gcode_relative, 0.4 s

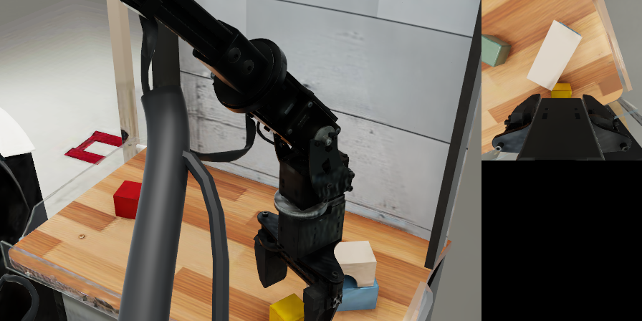R 229 -110 49, 1 0 -100, -45 -89 0, 55. Camera -136 -258 436, 74 40 -54, 48 -88 0

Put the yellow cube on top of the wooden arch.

G91 G1 X-0.6 Y0.2 Z-12.9 A0.0 B0.0 C0.0 S55.7
